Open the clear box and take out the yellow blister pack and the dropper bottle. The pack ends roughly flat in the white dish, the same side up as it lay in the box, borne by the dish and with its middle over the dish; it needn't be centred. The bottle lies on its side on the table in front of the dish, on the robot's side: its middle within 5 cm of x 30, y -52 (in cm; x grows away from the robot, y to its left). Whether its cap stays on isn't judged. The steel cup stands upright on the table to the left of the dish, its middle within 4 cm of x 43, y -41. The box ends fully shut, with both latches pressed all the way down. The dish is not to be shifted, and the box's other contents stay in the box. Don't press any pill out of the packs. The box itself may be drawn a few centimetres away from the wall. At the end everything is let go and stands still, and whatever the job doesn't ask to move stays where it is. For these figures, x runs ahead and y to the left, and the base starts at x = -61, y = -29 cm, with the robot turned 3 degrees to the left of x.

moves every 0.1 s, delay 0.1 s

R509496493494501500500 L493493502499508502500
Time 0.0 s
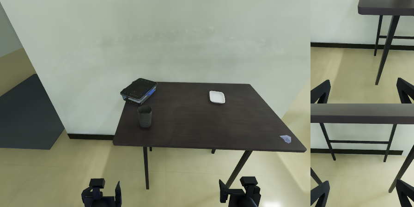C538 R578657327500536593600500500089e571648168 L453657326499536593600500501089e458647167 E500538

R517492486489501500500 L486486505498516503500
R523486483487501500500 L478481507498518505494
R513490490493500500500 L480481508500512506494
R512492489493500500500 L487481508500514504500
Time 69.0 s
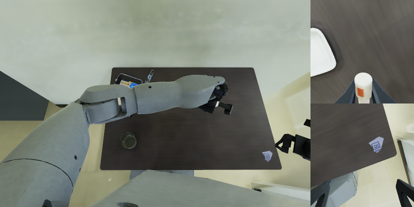C568 R628656266503600508593500462089e652575160 L560686318509599495453500412020e452618292 E508569

L501496501
L501496502
L501497501
L501497501
L501497500
L500498500
L500498500
L500498500
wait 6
L500509502501499503500
L500519504502499505500
L502525505503499505500
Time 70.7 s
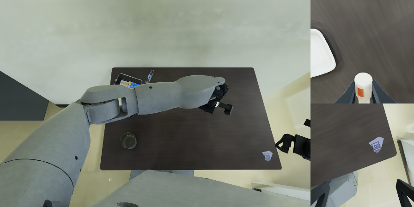C568 R628656266503600508593500462089e652575160 L561687318508600495453500412020e453618292 E508569

L503523503503500504500
L502515502502500503500e511508489
L501513501e510508488
L501514498500500502500
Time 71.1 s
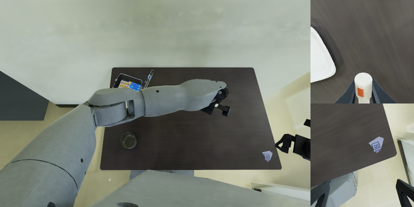C568 R628656266503600508593500462089e652575160 L561695321503600500453501412020e458620290 E508569

L500514498
L501510500501500502500
L501508501
L501507501e506506490
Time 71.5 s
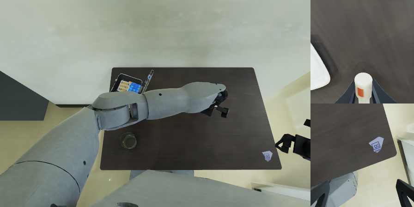C568 R628656266503600508593500462089e652575160 L561699320500600499454499411020e460622288 E508569

L500507500e505508488
L500509495
L499509494
L499504498500500501516
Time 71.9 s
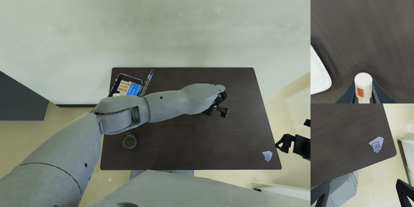C568 R628656266503600508593500462089e652575160 L561702321500600500454500411020e462624285 E508569

L500501499500500501516
L500500500500500501511
hold
hold
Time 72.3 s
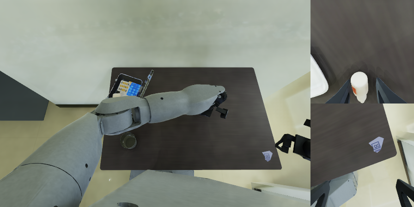C568 R628656266503600508593500462089e652575160 L561703320500600500454500411034e462624285 E508569

hold
hold
hold
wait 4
L501475500498500496500
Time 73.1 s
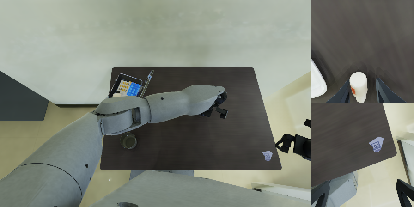C568 R628656266503600508593500462089e652575160 L561703320499600500454499411034e461624285 E508569

L501451500496500492500
L495435502496500490500
L482437510497499490500
L465449508497498493500e453496501
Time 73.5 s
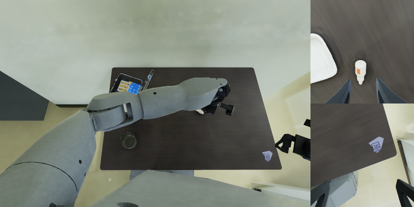C568 R628656266503600508593500462089e652575160 L562685319510599494453500412034e454622287 E508569

L453459506498497495500e447498495
L446469501498496496500
L443472497496497496500
L443470501497497496500
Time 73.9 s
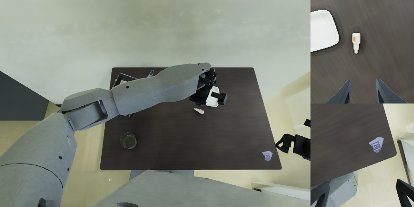C568 R628656266503600508593500462089e652575160 L546668321518598492456500410034e435620287 E508569

L444468505498496496500
L445468503498497496500
L445469501498497496500
L451476501498498497500
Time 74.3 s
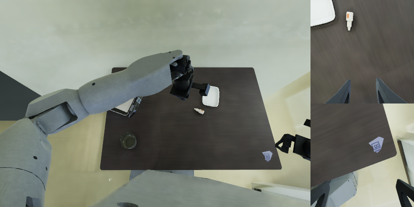C568 R628656266503600508593500462089e652575160 L526655323525596490461500408034e415616284 E508569

L458482502499498497500
L463485502499498497500
L475490498
L474492501499499499500e475484494
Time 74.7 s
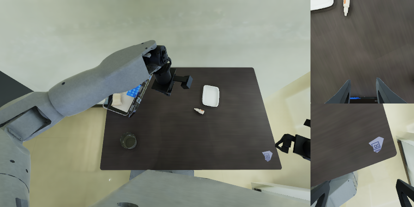C568 R628656266503600508593500462089e652575160 L510647324529595489464500407034e401611279 E508569

L470489505e472480494
L463486507499500499500
L470489511
L472493508
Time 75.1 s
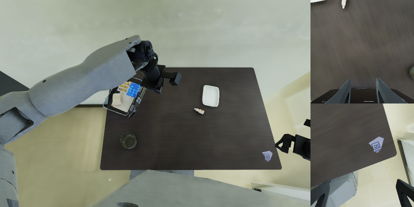C568 R628656266503600508593500462089e652575160 L500644326531594488465500406034e392606276 E508569

L469497505
L463496508
L469496509e478480493
L471498509e480480494
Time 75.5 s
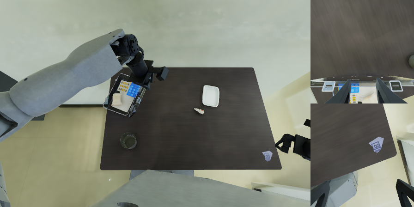C568 R628656266503600508593500462089e652575160 L489642329531594487465499406034e385601273 E508569

L469499511
L463497516
L471498512
L472505511
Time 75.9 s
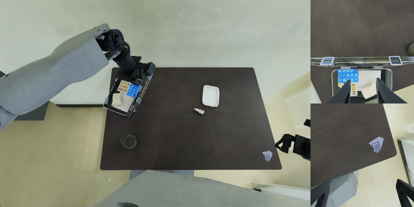C568 R628656266503600508593500462089e652575160 L477641333531594487465499406034e378596270 E508569

L472509513500500501500
L468512516
L475508511
L479512513502499505522
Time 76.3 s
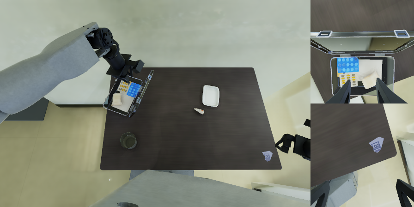C568 R628656266503600508593500462089e652575160 L467645338530595487465499406034e375593268 E508569

L481518515504500509522
L480524518504500510513e503497507
L488514513503500506500
L489513516504500506518
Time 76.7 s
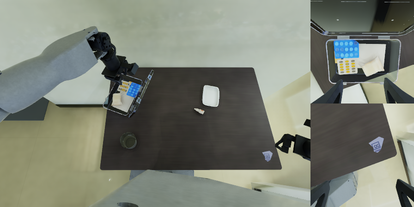C568 R628656266503600508593500462089e652575160 L458654343519598490466497406055e375592269 E508569

L488518519505500507518
L487527520504500509511
L493520511502501506500
L496521510501501504508
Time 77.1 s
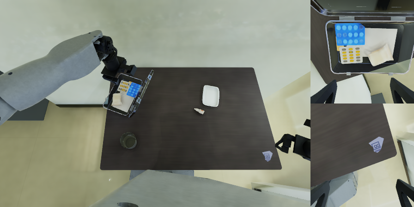C568 R628656266503600508593500462089e652575160 L453663349508600496466499406071e378594271 E508569

L496523513502501504508
L492529516503500505505
L497523507
L500519504
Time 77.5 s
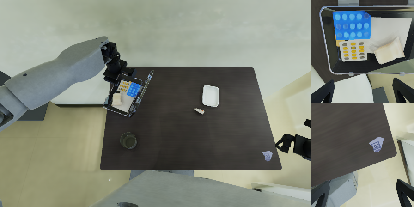C568 R628656266503600508593500462089e652575160 L450673354502600498466499406078e381597273 E508569

L500518503501500501500
L499518503
L501516500
L502512500
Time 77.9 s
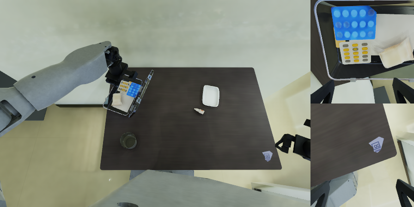C568 R628656266503600508593500462089e652575160 L450679356500600500466500406078e384600273 E508569

L500509501
L500508501
L500508500
L501508499500501501500
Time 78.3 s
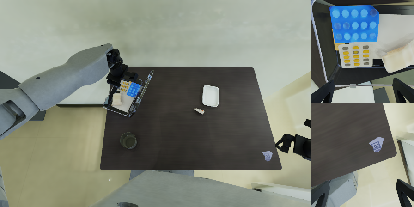C568 R628656266503600508593500462089e652575160 L450683356500600500466500406078e385601274 E508569

L501508500
L501505500
hold
hold
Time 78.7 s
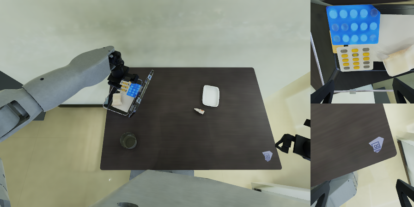C568 R628656266503600508593500462089e652575160 L450686356499600500466499406078e386602274 E508569

hold
hold
L501508501500499500500
L502516502
L503521502500499499500
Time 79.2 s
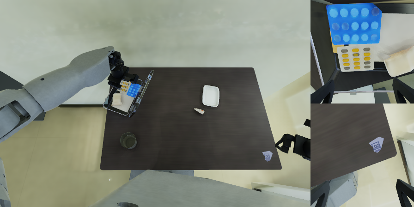C568 R628656266503600508593500462089e652575160 L449687357499600500466500406078e387603274 E508569

L505522500499499498500
L504522499
L502521499
L503520499
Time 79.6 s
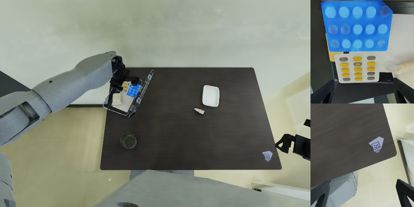C568 R628656266503600508593500462089e652575160 L450696358500600500468500405078e391607274 E508569

L503518499
L503511500
L502506500
L502504500
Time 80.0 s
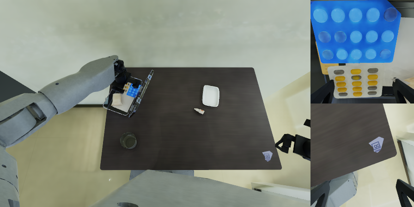C568 R628656266503600508593500462089e652575160 L450702358501600499468500405078e393609274 E508569

L501504500
L501505499
L501503499
L501502499
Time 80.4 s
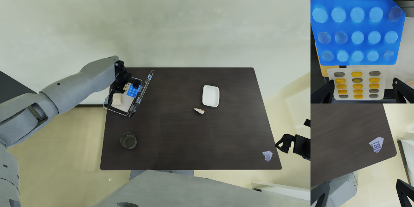C568 R628656266503600508593500462089e652575160 L450704358501600500468500405078e394610274 E508569

L500502496
L500502494
L499502492
L498502491
L497502490499500501495
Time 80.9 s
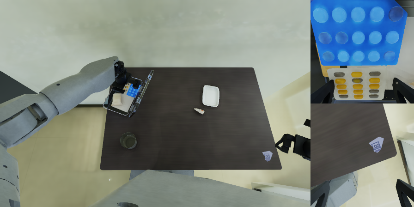C568 R628656266503600508593500462089e652575160 L450704359501600501467502406078e394610274 E508569

L497501488498500501495
L497502487498500501494
L497502487498500500494
L497502490498500500495
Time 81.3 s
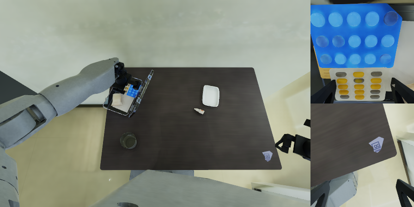C568 R628656266503600508593500462089e652575160 L451704357501600502467502406072e393609273 E508569

L497502492
L498502493
L498502493
L497502493
L498501494
L498501494
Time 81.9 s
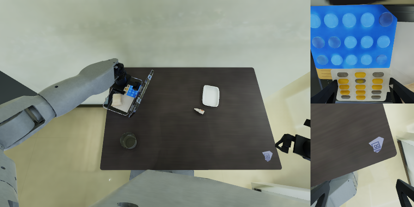C568 R628656266503600508593500462089e652575160 L451704356502600502467502406069e392609272 E508569

L499501496
L499501496
L499501497
L499501497
L499500498
L499501497
L500500498
L500500498
L499500498
L499500498
L500500498
L500500498
L499500498
L499500498
L499491498
L500482498
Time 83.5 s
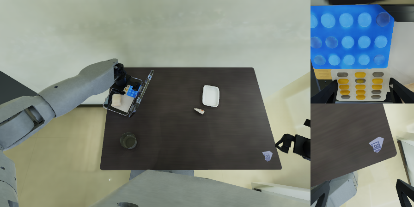C568 R628656266503600508593500462089e652575160 L450704355501600500467501406069e392609272 E508569

L500473501
L501465510503500500500
L503471515505500499521
L504479518506500498521
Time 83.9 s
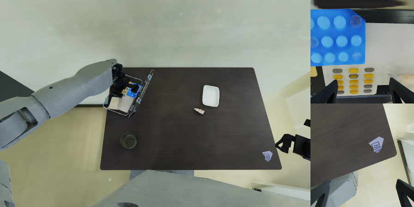C568 R628656266503600508593500462089e652575160 L449699349499600495467495406072e389607271 E508569

L504486517505500498513
L504488515504500499500
L505488514504500499500
L505488514504500499500
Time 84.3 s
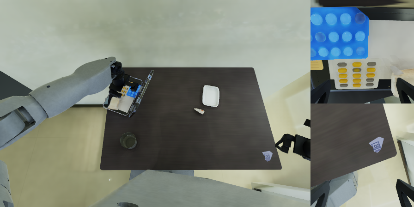C568 R628656266503600508593500462089e652575160 L449698350500600496467496406088e388606271 E508569

L503490512503500499500
L503497509
L502504506
L501508503
